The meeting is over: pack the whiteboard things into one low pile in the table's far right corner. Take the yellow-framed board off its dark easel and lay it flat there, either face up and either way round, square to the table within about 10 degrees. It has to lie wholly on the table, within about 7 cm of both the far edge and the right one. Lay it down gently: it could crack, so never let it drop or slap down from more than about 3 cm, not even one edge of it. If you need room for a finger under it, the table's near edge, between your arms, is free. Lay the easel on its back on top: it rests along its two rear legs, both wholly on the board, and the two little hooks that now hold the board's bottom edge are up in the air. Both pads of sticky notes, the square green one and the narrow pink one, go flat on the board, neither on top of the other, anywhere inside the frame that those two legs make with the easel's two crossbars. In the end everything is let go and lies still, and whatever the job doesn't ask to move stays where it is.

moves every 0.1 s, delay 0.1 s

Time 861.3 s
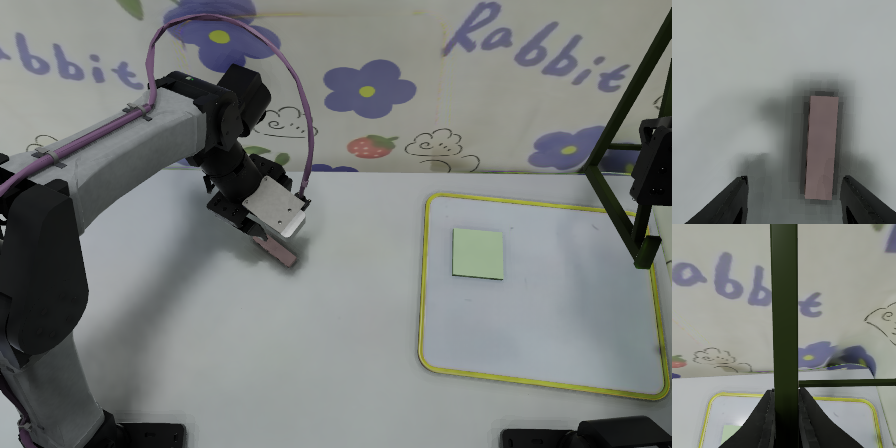C568 R576594317504556582600503494009 L472665315528594480439501420047

L493511495502503501500
L494506496
L493503494
L493502493499500503500
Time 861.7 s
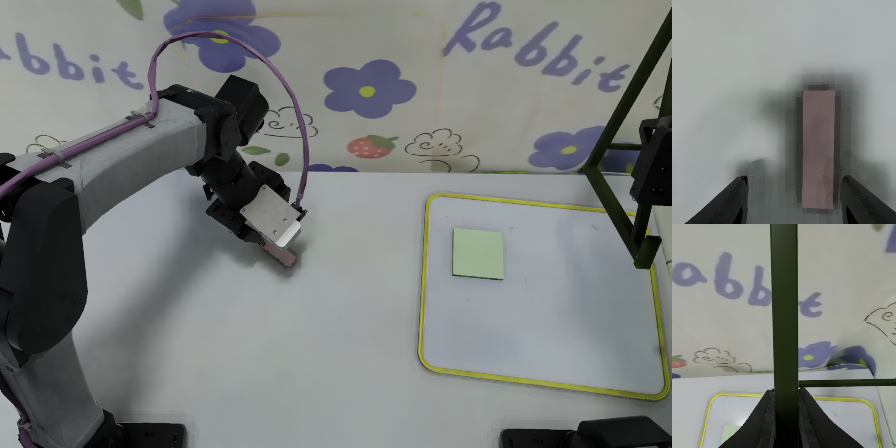C568 R576594317504556582600503494009 L472667316529594482437505422047

L492502491498500503500
L492501491498500503500
L493500492498500503500
L495497495
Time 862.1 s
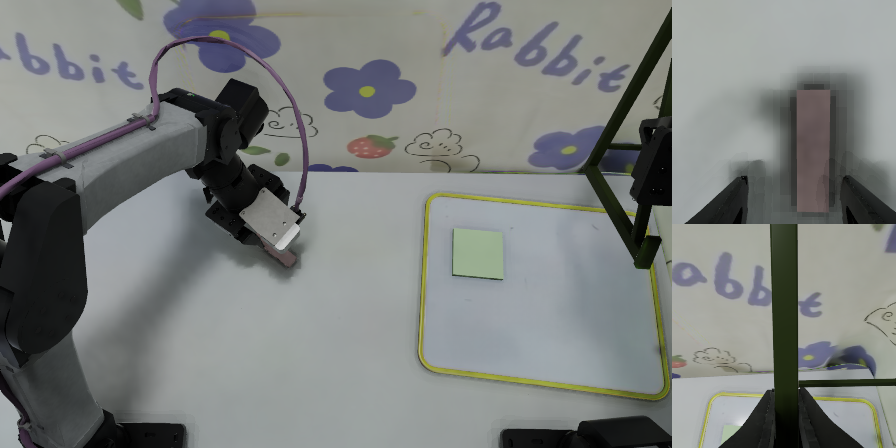C568 R576594317504556582600503494009 L471668315527594481437503422047

L497496496
L498496497
L499496498
L500495500
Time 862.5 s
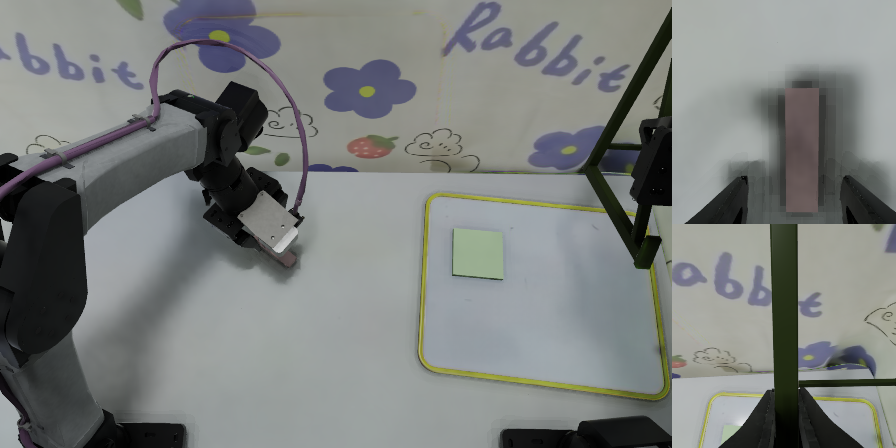C568 R576594317504556582600503494009 L470668314526594480437501422047

L500496500
L500498500
hold
hold
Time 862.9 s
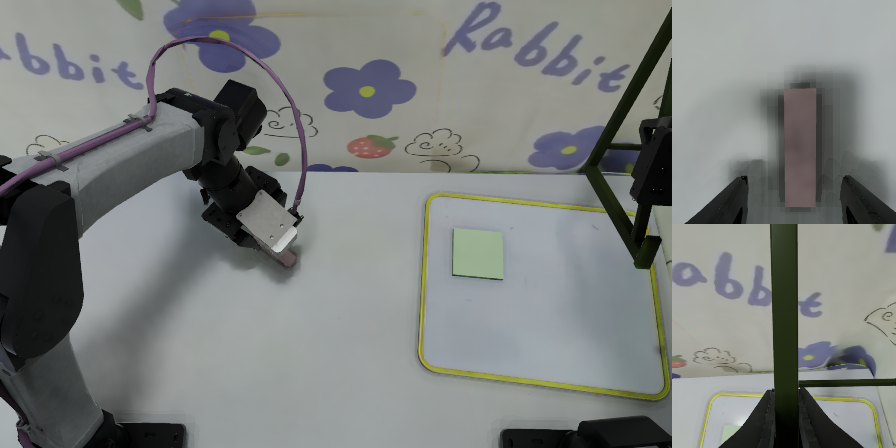C568 R576594317504556582600503494009 L470667314526594480437501422047

hold
L502504498
L503508496
L504511496
L506511498
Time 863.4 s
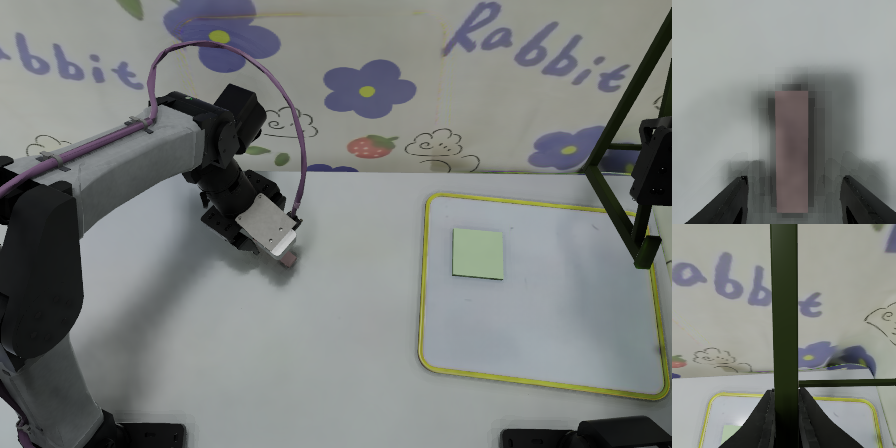C568 R576594317504556582600503494009 L469669312525594479437499422047

L507508501
L507507503
L507508503
L506508503
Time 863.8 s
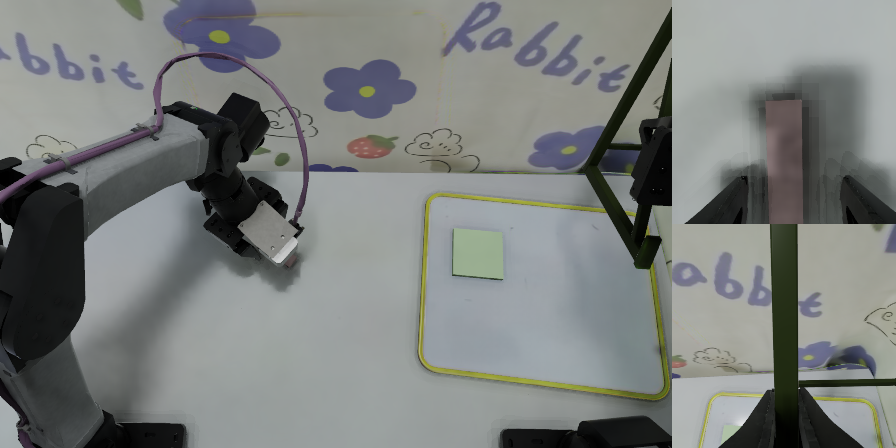C568 R576594317504556582600503494009 L470671311526594479436501423047

L507510502
L507511502
L506510502
L505509501
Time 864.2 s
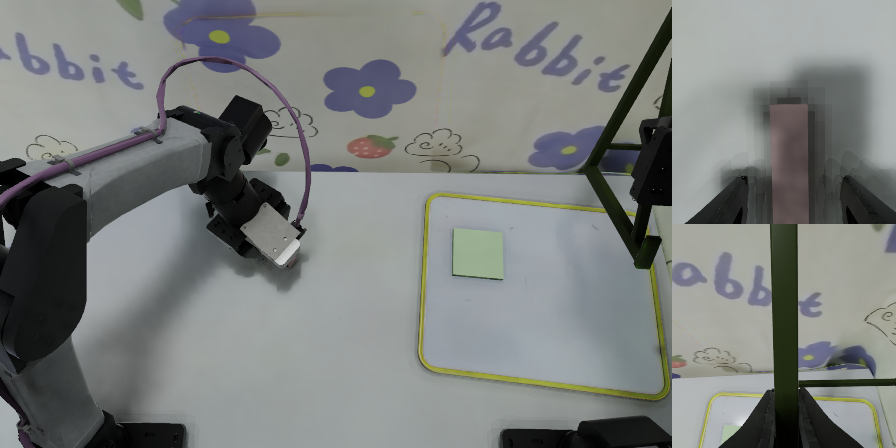C568 R576594317504556582600503494009 L471672311526595480436502423047

L504508501
L503508501
L503507501
L503507501
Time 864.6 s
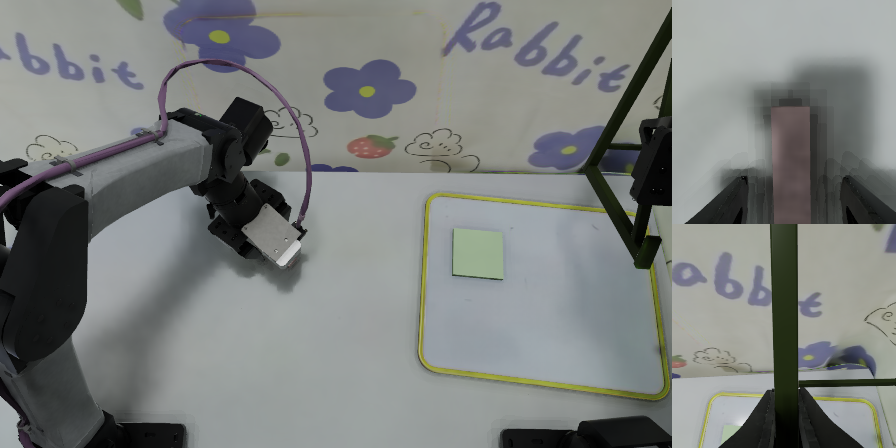C568 R576594317504556582600503494009 L471672311526595481436502423047

L503507500
L502507500499500500460
L501506499499500500460
L500504499499500500474
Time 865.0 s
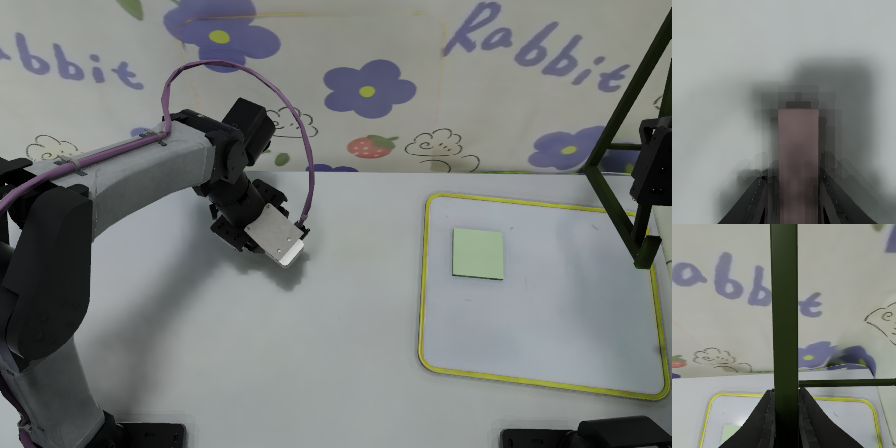C568 R576594317504556582600503494009 L472673312526595481437502423019

L500503499499500500482
L500503499499500500482
L500503499499500500482
L500503499
L500503499
L500502499
L500502499
L500502499
L500502499
L500502499
L500502499
L500502499
L500502499
L500502499
L500502499
L500503499
L500492499
L500481499
L506470497499498500490
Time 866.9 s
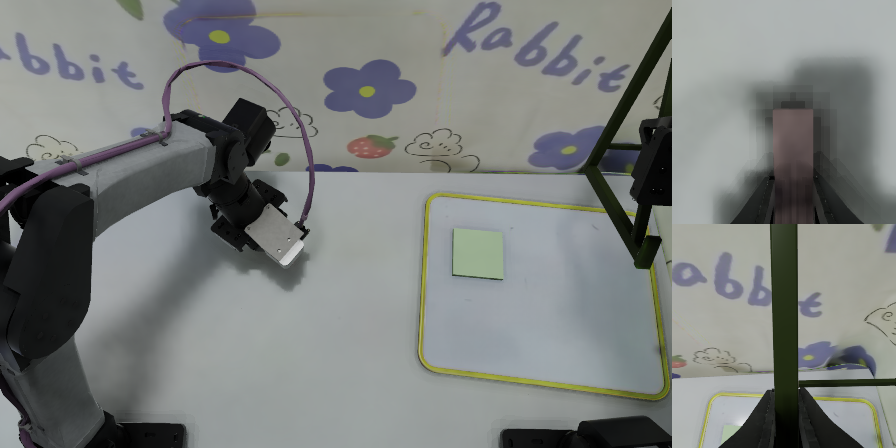C568 R576594317504556582600503494009 L472673311526595481437502423019

L511459495500496500490
L531459492501493499490
L547461487502490498490
L564465484503486498490
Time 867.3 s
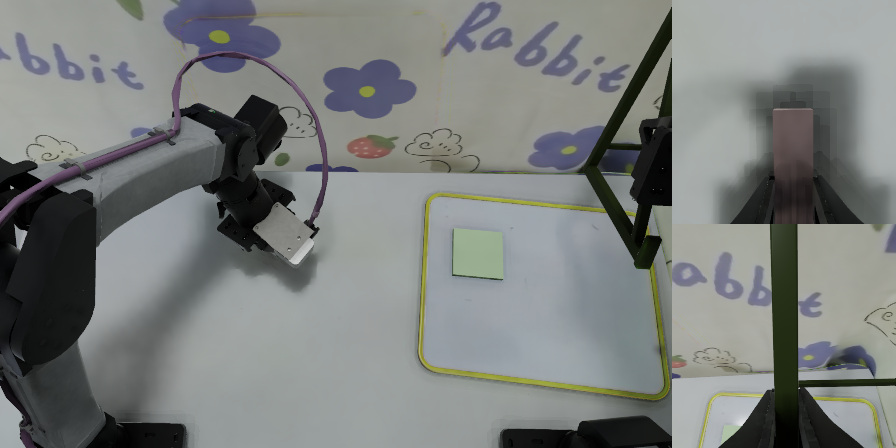C568 R576594317504556582600503494009 L479669308524595479439498420019

L573469484503482497490
L579471488504479496490
L580474492504477495490
L580479493503476496490
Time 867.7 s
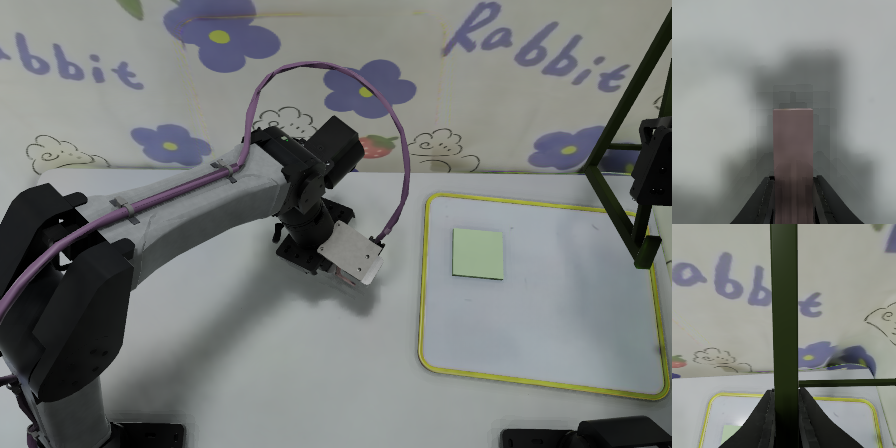C568 R576594317504556582600503494009 L503664299527595483449499414019

L578484492502476498490
L577485492503476498490
L577483492503476498490
L573482493504477498490
